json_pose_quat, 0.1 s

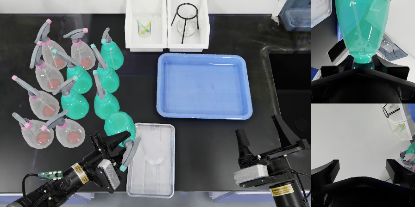R 216 -240 298, 97 24 7, -8 55 -83, 86. L 212 71 204, 63 -76 -17, 56 29 78, 31. Camera 5 5 860, 44 -1 -90, 0 -100 1
{"right": {"position": [0.216, -0.240, 0.298], "rotation": [0.681, -0.395, 0.556, -0.266], "gripper": 0.086}, "left": {"position": [0.212, 0.071, 0.204], "rotation": [0.644, 0.595, 0.480, 0.009], "gripper": 0.031}}

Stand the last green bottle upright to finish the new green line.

{"right": {"position": [0.221, -0.241, 0.290], "rotation": [0.670, -0.397, 0.569, -0.262]}, "left": {"position": [0.224, 0.092, 0.204], "rotation": [0.662, 0.488, 0.568, -0.032], "gripper": 0.000}}
